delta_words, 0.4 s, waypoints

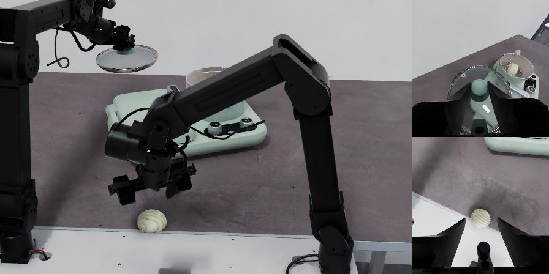R -111 686 940, -14 90 40, 93 -2 37, 68. L -201 513 1359, 49 58 65, 80 -1 -60, 35. Camera 752, 0 50 87, 100 0 0

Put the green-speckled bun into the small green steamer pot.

R left 1 down 48 away 1 tipaway 0 open 1 L right 0 close 35
